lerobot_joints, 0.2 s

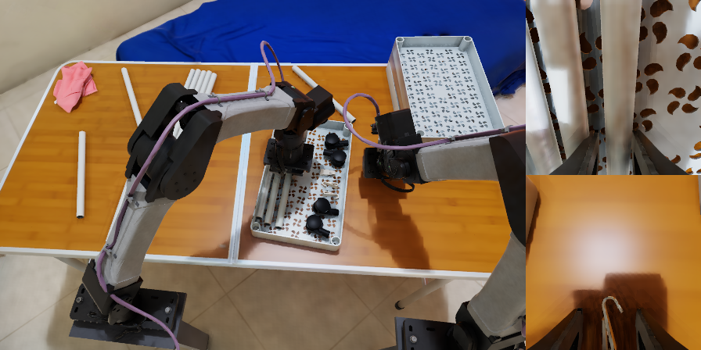R joints 22 108 48 0 9 15, 382 -186 14, 53 5 -84, 8 -100 0, 34. L joints -41 133 101 -58 0 -36, 332 23 16, -1 1 -100, -9 -100 -1, 21. Camera -78 0 731, 49 10 -87, 11 -99 -5
{"right_j1.pos": 21.6, "right_j2.pos": 107.6, "right_j3.pos": 48.2, "right_j4.pos": 0.5, "right_j5.pos": 8.9, "right_j6.pos": 14.7, "right_grip.pos": 38, "left_j1.pos": -41.2, "left_j2.pos": 133.5, "left_j3.pos": 101.3, "left_j4.pos": -58.2, "left_j5.pos": 0.1, "left_j6.pos": -35.6, "left_grip.pos": 24}

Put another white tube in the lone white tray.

{"right_j1.pos": 21.5, "right_j2.pos": 107.9, "right_j3.pos": 48.1, "right_j4.pos": 0.0, "right_j5.pos": 8.5, "right_j6.pos": 14.7, "right_grip.pos": 34, "left_j1.pos": -41.1, "left_j2.pos": 133.5, "left_j3.pos": 101.1, "left_j4.pos": -58.6, "left_j5.pos": 0.1, "left_j6.pos": -35.2, "left_grip.pos": 23}
